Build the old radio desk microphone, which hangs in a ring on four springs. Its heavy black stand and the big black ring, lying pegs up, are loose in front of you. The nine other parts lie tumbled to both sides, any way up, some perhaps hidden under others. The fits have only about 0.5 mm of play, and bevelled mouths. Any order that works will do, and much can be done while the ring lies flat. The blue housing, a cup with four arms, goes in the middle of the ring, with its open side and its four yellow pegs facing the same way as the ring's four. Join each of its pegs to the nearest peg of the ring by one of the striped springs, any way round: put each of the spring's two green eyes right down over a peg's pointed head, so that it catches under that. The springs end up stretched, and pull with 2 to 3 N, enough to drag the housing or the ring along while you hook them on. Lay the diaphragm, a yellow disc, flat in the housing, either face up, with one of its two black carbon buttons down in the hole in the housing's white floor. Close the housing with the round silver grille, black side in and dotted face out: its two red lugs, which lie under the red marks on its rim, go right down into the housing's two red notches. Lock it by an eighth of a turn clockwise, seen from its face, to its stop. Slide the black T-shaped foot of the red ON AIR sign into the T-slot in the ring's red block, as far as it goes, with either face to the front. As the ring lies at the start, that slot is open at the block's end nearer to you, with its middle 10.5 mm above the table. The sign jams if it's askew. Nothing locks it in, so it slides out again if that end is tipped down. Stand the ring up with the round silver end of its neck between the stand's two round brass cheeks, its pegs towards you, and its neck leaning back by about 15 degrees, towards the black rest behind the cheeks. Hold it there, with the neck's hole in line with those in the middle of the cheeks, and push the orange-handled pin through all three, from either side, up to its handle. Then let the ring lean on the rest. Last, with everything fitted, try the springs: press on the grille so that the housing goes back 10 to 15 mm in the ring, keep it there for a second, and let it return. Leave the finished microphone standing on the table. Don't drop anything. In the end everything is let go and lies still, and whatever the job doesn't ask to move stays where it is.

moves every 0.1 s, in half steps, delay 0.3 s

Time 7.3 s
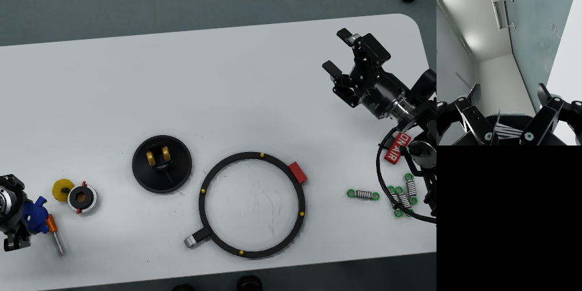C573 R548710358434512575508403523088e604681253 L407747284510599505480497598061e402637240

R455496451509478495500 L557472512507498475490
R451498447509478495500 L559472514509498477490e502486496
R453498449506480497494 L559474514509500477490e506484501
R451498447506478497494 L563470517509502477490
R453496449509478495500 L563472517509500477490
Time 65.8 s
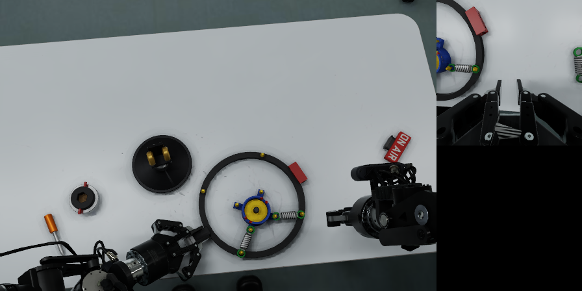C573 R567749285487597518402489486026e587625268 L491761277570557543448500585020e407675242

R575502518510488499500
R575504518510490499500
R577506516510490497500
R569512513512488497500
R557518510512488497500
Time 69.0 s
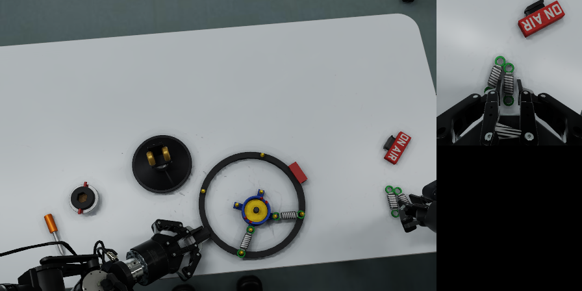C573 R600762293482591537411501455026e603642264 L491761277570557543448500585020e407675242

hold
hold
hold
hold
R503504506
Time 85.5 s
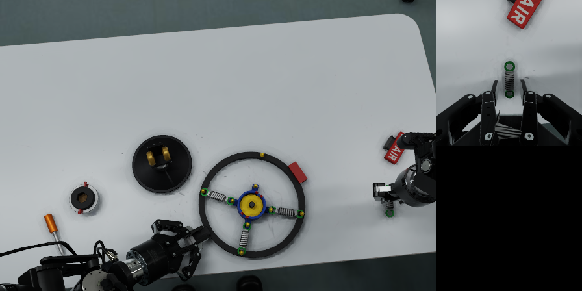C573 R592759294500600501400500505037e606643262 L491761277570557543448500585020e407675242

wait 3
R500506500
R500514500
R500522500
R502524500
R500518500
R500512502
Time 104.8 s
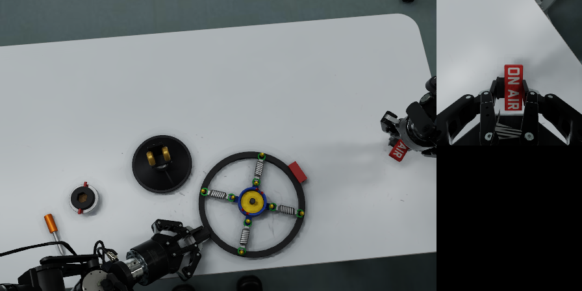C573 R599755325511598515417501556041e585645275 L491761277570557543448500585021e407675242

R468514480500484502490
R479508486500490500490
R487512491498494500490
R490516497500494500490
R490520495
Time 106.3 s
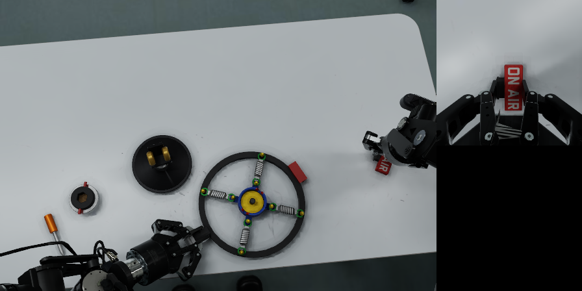C573 R592763319508598515409501542041e583647276 L491761277570557543448500585021e407675242

R496502500
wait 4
R496490496500494500490
R493480493500492500490
R486484482500480500490
R477492471500468500490
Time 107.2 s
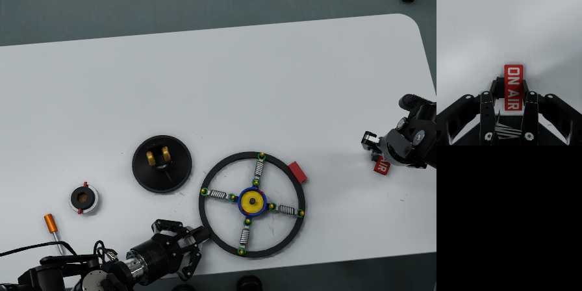C573 R590762319507599515408500540041e583645276 L491761277570557543448500585021e407675242

R470498461500464500490
R470496463500464500490
R472496463498466500490
R475498469500470500490
R480498478500478500490
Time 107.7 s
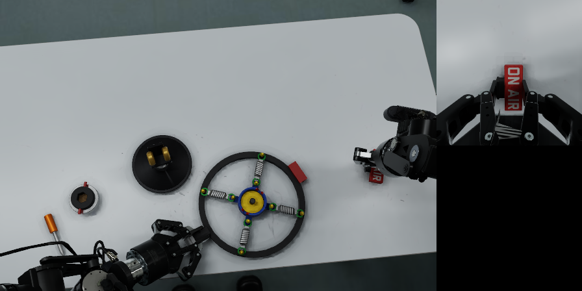C573 R583761311502599517401500511041e582640276 L491761277570557543448500585021e407675242

R486500480500482498490
R490502485500484498490
R490502485498486500490
R491502489500488500490
R493502491500490500490
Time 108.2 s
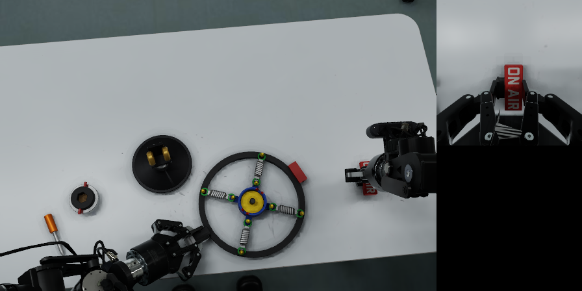C573 R578761306499599517400500494041e580638276 L491761277570557543448500585021e407675242

R499506494
R502510498
R504510498
R502506500
hold
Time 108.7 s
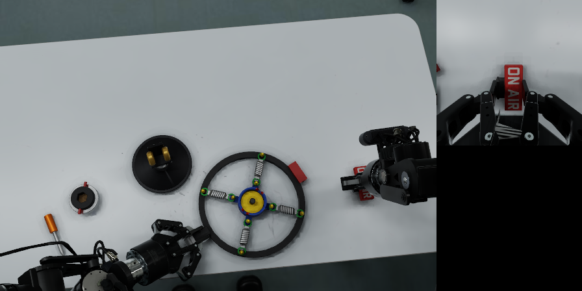C573 R577762304498599516401500487041e579638276 L491761277570557543448500585021e407675242

hold
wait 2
R500500500500500500514
R500500500500500500514
R500500500500500500512
hold
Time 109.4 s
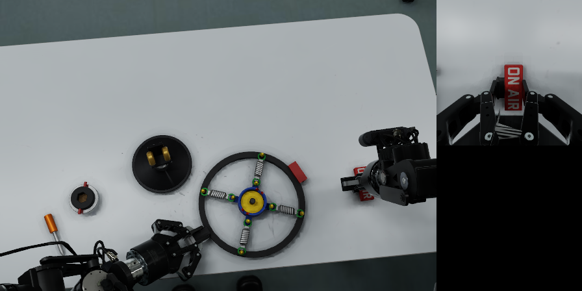C573 R577763304498599516401500487041e579639276 L491761277570557543448500585021e407675242

hold
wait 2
R500484498
R500468498
R504462500500510500500
R506464501500518500500
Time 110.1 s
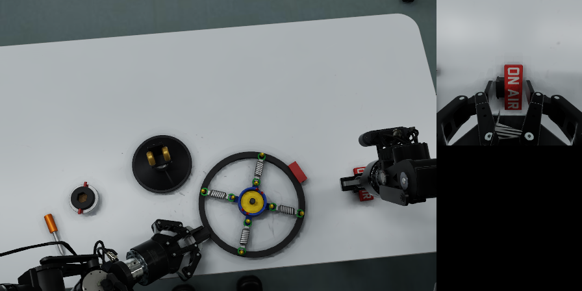C573 R576762304497599516401500487053e579638276 L491761277570557543448500585021e407675242

R504480498498528502505
R502496500498534502505
R504504500498536502506
R504504498496538504500
R504504498496538504505
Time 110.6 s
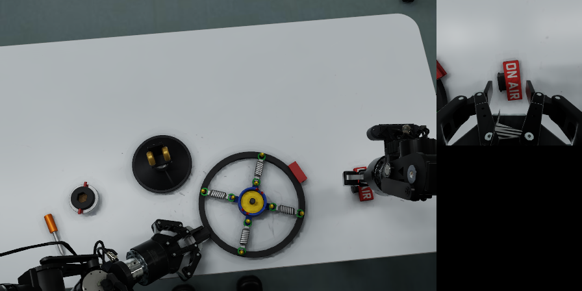C573 R577756304500599515400499509058e581633274 L491761277570557543448500585021e407675242

R504504498496538502500
R504506498496538502506
R504506500498536504500
R506504501498536504505e521510496
R506504499498538502500
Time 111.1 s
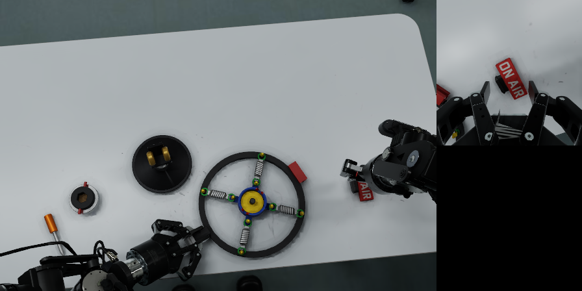C573 R577758303502599511410497543065e583635274 L491761277570557543448500585021e407675242

R504504498498540502505
R504506498496538504500
R506504501496536504506
R506504501496538502500
R504504498498538502506
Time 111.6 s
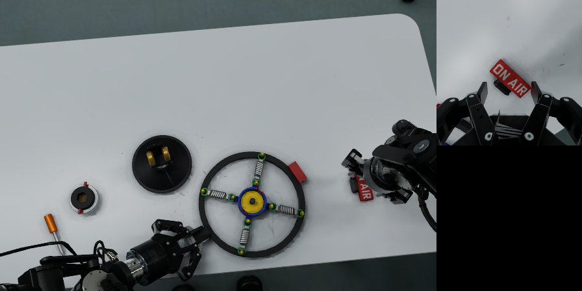C573 R578759303502600507430497571072e585638274 L491761277570557543448500585020e407675242

R504506498498538502500
R506506497496538504505
R506504499496538504500
R506504499496538502505
R504504500496538502500
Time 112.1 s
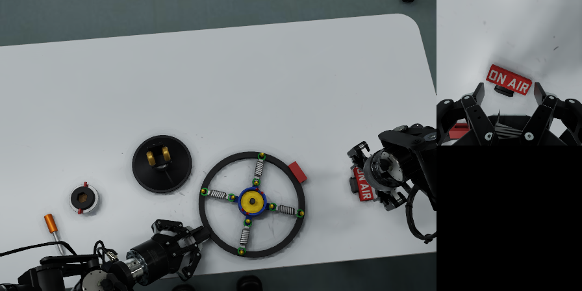C573 R578760303502600503458498591080e587640274 L491761277570557543448500585020e407675242

R504504498498534502505
R506504499498528502500
R504504498498516502500e494500503
Re492498503
hold
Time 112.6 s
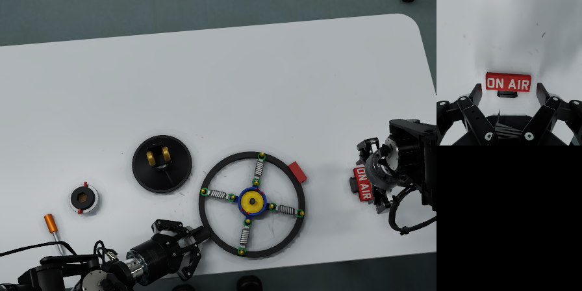C573 R579761302500600500486500599086e589642273 L491761277570557543448500585020e407675242

hold
hold
R500508504
R499518506
R498522502
R498520498
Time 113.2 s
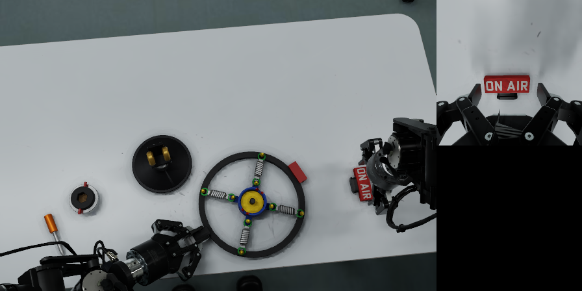C573 R579762303500600500487500599086e588643274 L491761277570557543448500585020e407675242

R498514498
R498512498
R496506498500500500460
R498502498500500500460e490498503
R498500498500500500460
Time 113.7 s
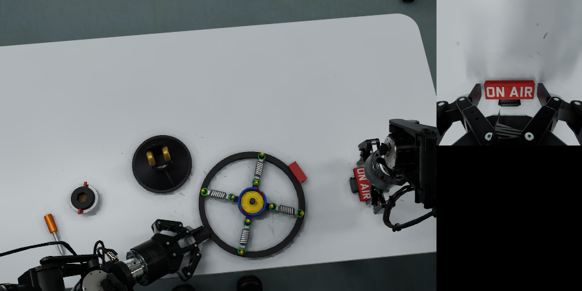C573 R579766303500600500487500599086e587646275 L491761277570557543448500585020e407675242

R500502498500500500460
R500502498500500500460
R500500498500500500460
R500486498
R500474498
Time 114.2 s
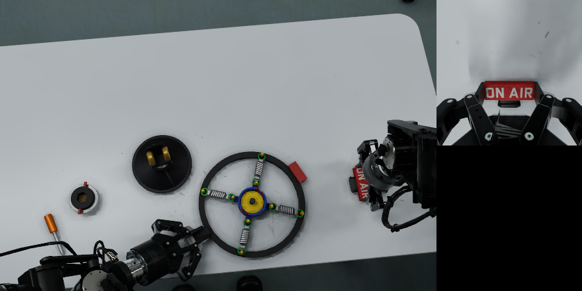C573 R579766303500600500487500599074e586646275 L491761277570557543448500585020e407675242

R504458502
R504448502
R504466504
R504488504
R504498498
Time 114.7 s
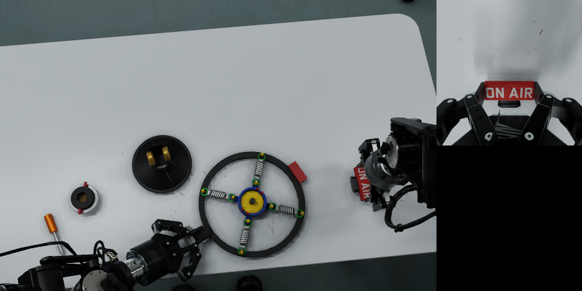C573 R579759303500600500487500599074e587642274 L491761277570557543448500585020e407675242

R504500498
R504500500
hold
hold
hold
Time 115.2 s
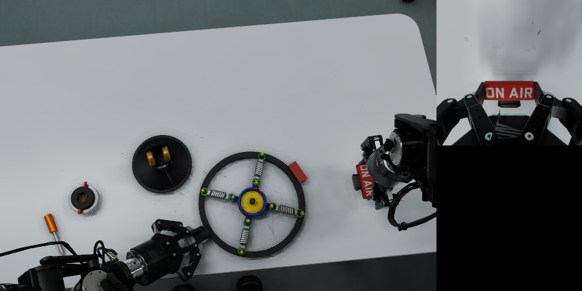C573 R578757303500600500486500599074e586638274 L491761277570557543448500585020e407675242

hold
R474488499500490500490
R448476496498478500490
R434486497498466502490
R436500499500460502490
R438510495500460502490
R436512497500462502490
R444522496500474502490e448514515
R456528499500484502490e454518513
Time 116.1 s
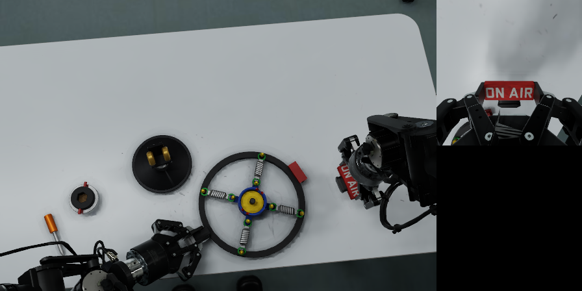C573 R567756303501600500460500592074e580637276 L491761277570557543448500585020e407675242

R470526497498488500490
R474522495498490500490
R484512496500494500490
R488512499
R492516499
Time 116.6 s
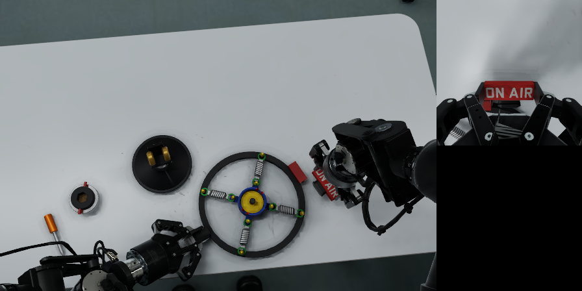C573 R557761303500600500446500584074e571641278 L491761277570557543448500585020e407675242

R492518499
R492516499
R490512501e484510502
R492508499e484506502
R494506497
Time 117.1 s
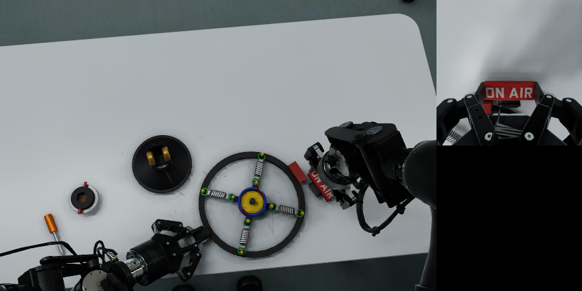C573 R556764303501600500446500584074e569644279 L491761277570557543448500585020e407675242

R494506499
R496508500
R496506498
R496504496
R494502497
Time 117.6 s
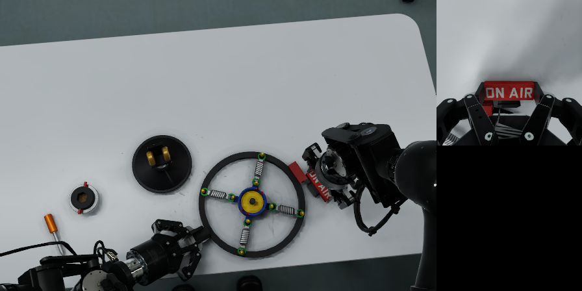C573 R556766303501600500446500584074e568645279 L491761277570557543448500585020e407675242

R494502497
R496502498
R496502498
R496502498
R496502498
R496502498
R496502498
R496502498
R496502498
R496502498
R494500497500500500509
R492496499
R490492503502498498500
R489490505
R491492507
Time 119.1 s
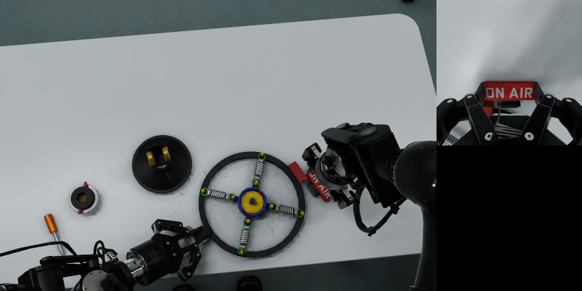C573 R555766303501600500446500584074e567645279 L491761277570557543448500585020e407675242

R493496507
R491498511
R487500513
R486500517
R486500521
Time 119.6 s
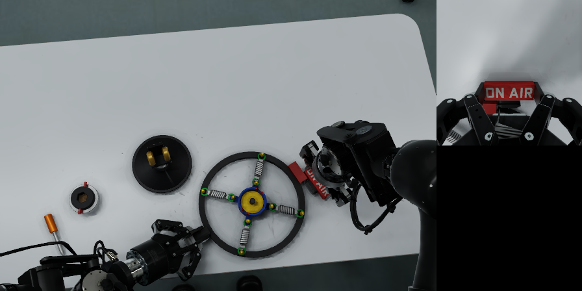C573 R554765305502600501445500584074e566645279 L491761277570557543448500585020e407675242

R485500525
R485500525
R488500521
R490500515
R490498515
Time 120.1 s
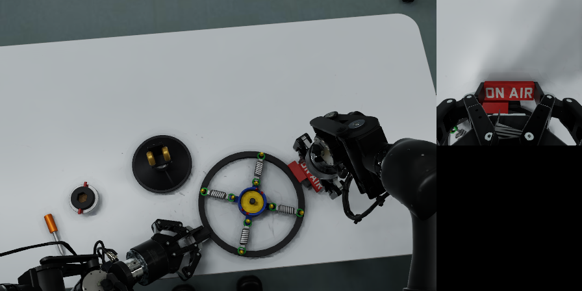C573 R550765310501600501445500583074e563648279 L491761277570557543448500585020e407675242

R490498517
R493498511
R495500510
R493500513
R495498510
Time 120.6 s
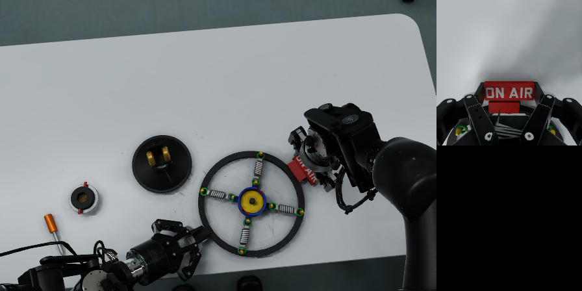C573 R549765312501600501445500583074e562650279 L491761277570557543448500585020e407675242

R497498506
R497498506
R497498506
R497498506
R497498506
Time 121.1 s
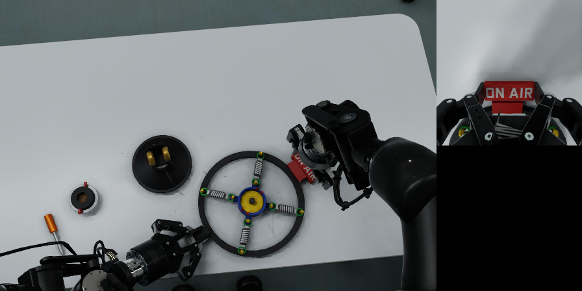C573 R548765313502600500445501583074e561651279 L491761277570557543448500585020e407675242

R498498504
R498498504
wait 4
R500500500500500498514 L500500500500500498517
R500500500500500498512 L500500500500500498517
R500502496500500500508 L498502500500498500513
R501502494
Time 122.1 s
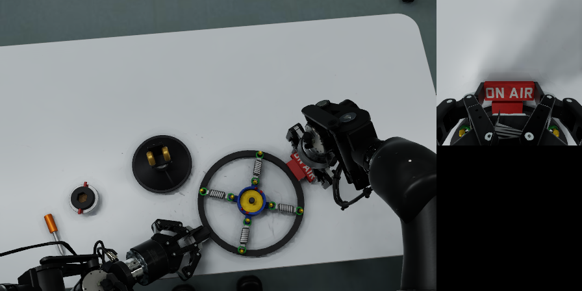C573 R548765314502600502445500584077e561651279 L491761277570557543448500585022e407675241

R502502496
hold
hold
R502490498
R502478498
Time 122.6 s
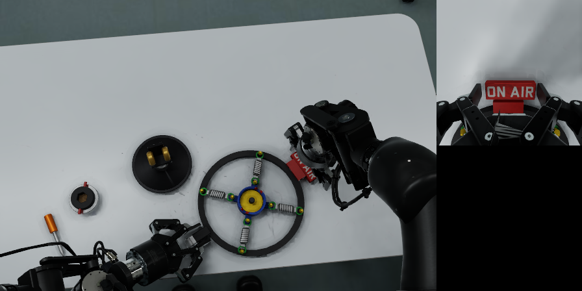C573 R548765314502600502445499584085e561650279 L491761277570557543448500585035e407676241

R500464502 L500486500
R500458502 L500472500
R498474504 L493452505500500504500
R500490504 L487440511497500506500
L468438519492498515500
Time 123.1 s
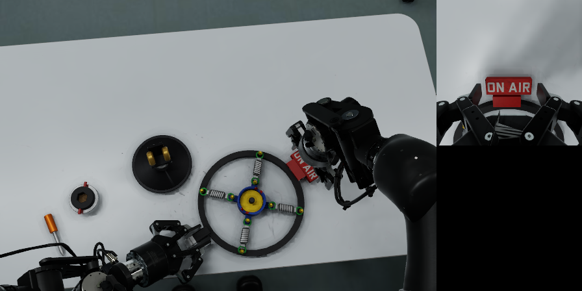C573 R548759314502600501445500584085e562646279 L492759276570557543448501585035e406672241

L449446525488496523500
L461458524492498517500
L453476527494498515512
L439490524488498519512
L432490531490496521507
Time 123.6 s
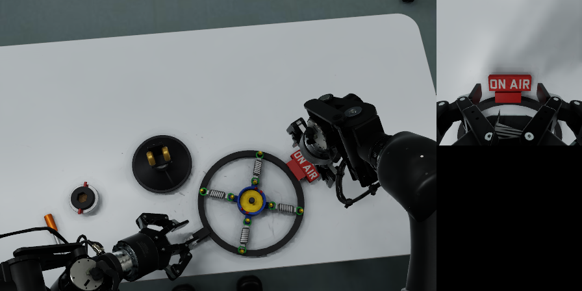C573 R548758314502600502445500584085e562644279 L484748278561569538446501584035e402659241

L432492533492496521513
Re488498499 L428498531490498521512
Re488498499 L426500532488496523507
L455496525495496513500
L459496522495498512512
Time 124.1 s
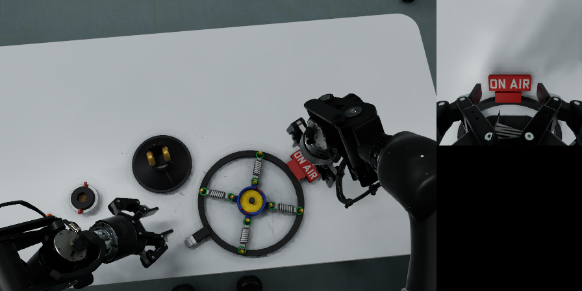C573 R548758314502600502446500584085e562644279 L468747282547583529445502584057e400649241

L440502520488498517512
L428500531488496523507
L459496522495498513500
L461496522495498512512
L442502520488498517512
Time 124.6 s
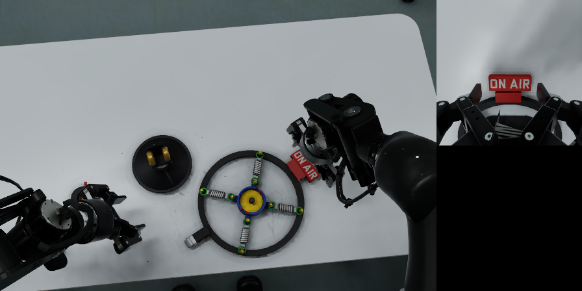C573 R548758314502600502445500584085e561643279 L452748287531593521442501582069e402644242

L428500531488498523507
L439508528488498521507
L449512525490498519506
L460514518490498517500
L470512517493498513500e539494530
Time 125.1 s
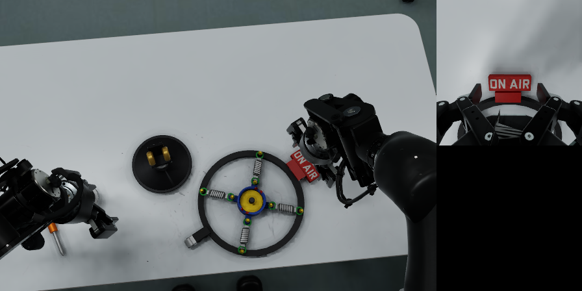C573 R548758314502600502445500584085e560643279 L437750291516598510441501580083e407642247

L478512514495500510500e539494530
L488508517497502508500
L493510511497500508500
L491510505497500506500
L492512503495500506500
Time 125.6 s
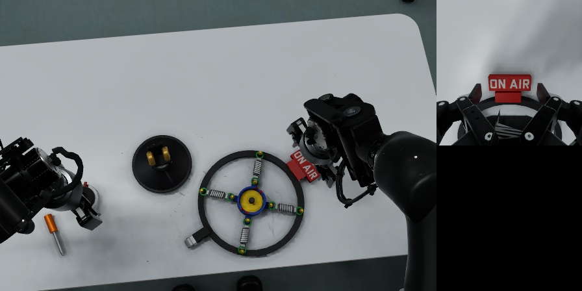C573 R548758314502600502445500584085e560643279 L430753294506600504440500580085e414642253

L489510505495498506500e530500519
L492510503497498506500e532498520
L497504510
L501500510
L501498506
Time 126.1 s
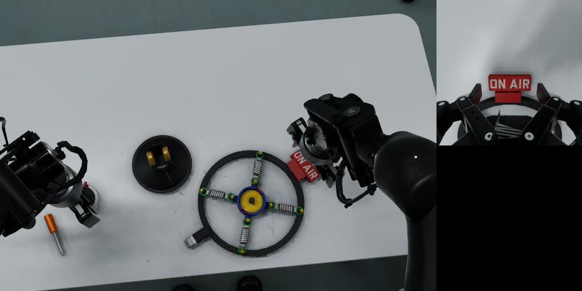C573 R548758314502600502445500584085e560643279 L427757294501600500439500579085e418644256

hold
hold
L500506502
L500510502
L502522500
L502532500
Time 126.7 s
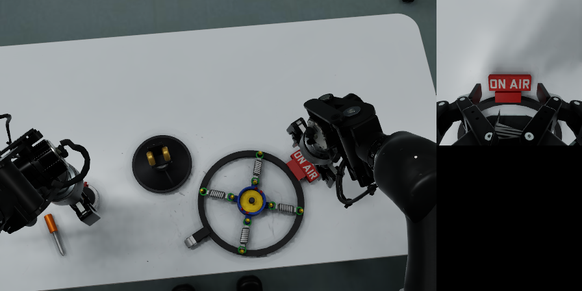C573 R548758314502600502445500584085e560643279 L427757295500600501439499579085e420645257

L502532498e519522512
L502528500e521518512
L502514504500502500460
L504504500498502500460
L502500500500500500460
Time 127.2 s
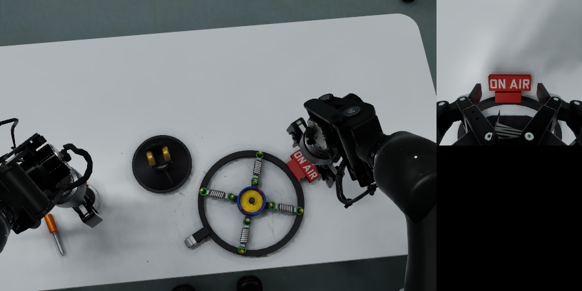C573 R548758314502600502445500584085e560643279 L427763295500600501439499579085e422648258

L500500500500500500460
L500500500500500500460
L500500500500500500460
L500492500
L500486500
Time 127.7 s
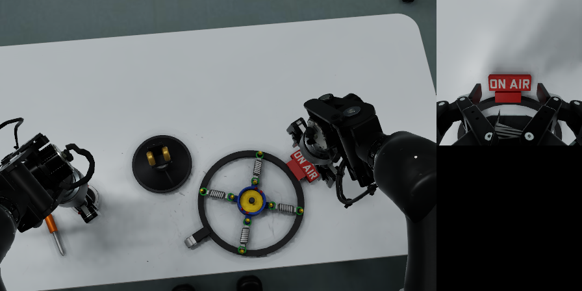C573 R548758314502600502445500584085e560643279 L427764295500600501439500579063e423648259

L500468502
L500452504
L497448506
L497450506
L498470504
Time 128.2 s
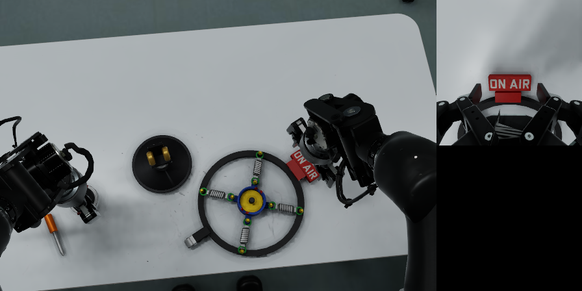C573 R548758314502600502445500584085e560643279 L427759294501600500439500580063e423645258

L500488504
hold
hold
hold
R494492499503496506500 L504492502505500494490
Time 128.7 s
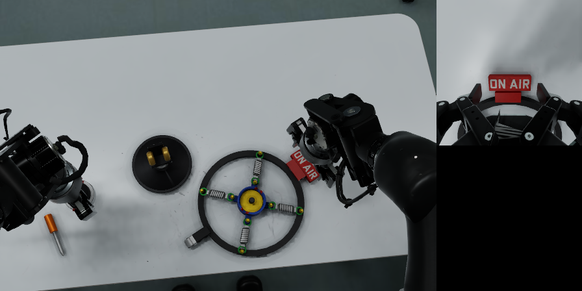C573 R548758314502600502445500584085e561642279 L427753295501600501439500579063e420639256

R488482499507492511500 L510486503511500489490
R482466498510486517500 L519474506518500480490
R474456497513480526500 L529466507523500472490
R470450497515480528500 L531462509525498472490
R470448497515482528500 L535462508525498472490
R462448496515482528500 L545462509525500471490
R458450496515482526500 L549462509525500471490
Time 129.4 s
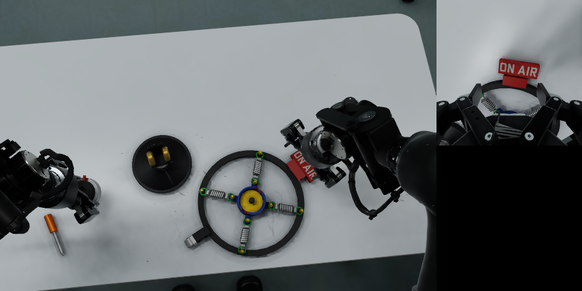C573 R541750313483598511435480574085e567634277 L433747296518597516440498580063e413635250

R454450493515480526500 L553462510525500471490
R452448493515480528500 L556464506525500471490
R452448493513480530500 L556464506523498470490
R452450495513480528500 L556466506523498470490
R454450495515480528500 L556466506523500472490
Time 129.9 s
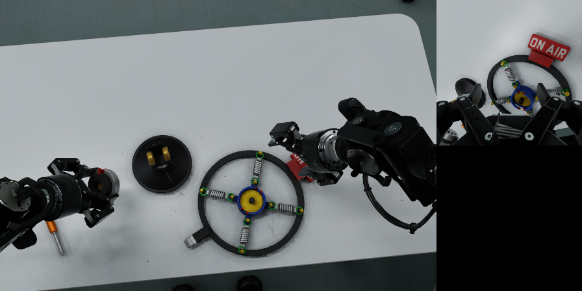C573 R529737312457588518431454556085e575627274 L447737299542582538440494580063e404634241

R452450493515480528500e537506492 L558466504523500472490
R454452493515482528496e535510494 L558466506523500470490
R454452493515482530500 L558468504523502470490
R454452493513480528500 L556470504523500472490
R454452495513480528500 L560470502521500472490
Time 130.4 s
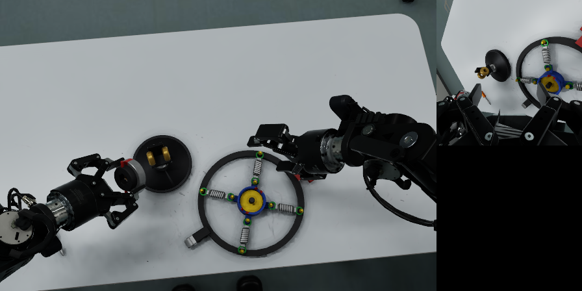C573 R516724310432571518436431534085e582627272 L462727302561558554438492578063e400639238

R458458498515482528500 L562470501521502470490
R462464496515482528500 L562470503523502470490
R466476494513480528500 L558472504521502472490
R472486497514482524500e526564505 L554476502519502474490e508566505
R484498498508490515500e532556499 L534488502512500483490e500554496
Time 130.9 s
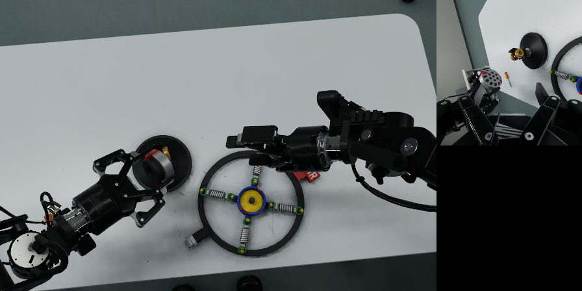C573 R504712307413549511452413512082e586632272 L477717304572526564436490576063e400649240

R494498503504494515500 L522500500510498483490
R492498499507492513500 L526492503516500482490
R490500499507492511500 L528492501514500481490
R494502499503496506500e519538496 L524498501512500481490e510566485
Re525534491 L520500502512500483490e509572477
